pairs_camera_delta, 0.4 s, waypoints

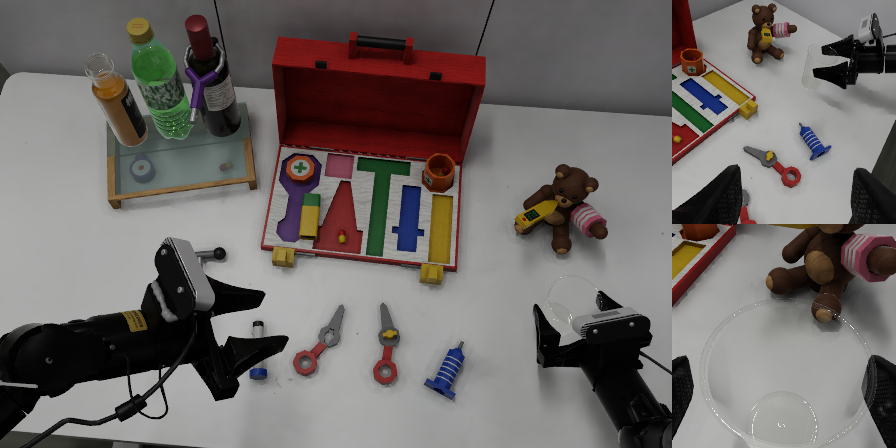R 320 114 913, -18 -61 77, 98 -18 8, 87. L -74 100 688, 81 -4 59, 45 69 -57, 54. Camera 954, 0 -42 -91

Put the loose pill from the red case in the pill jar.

R: position x=+7 y=-43 z=-47 rotation rx=-3.5 ry=+8.3 rz=+1.2 grip=-5 | L: position x=+0 y=+0 z=+0 grip=+1
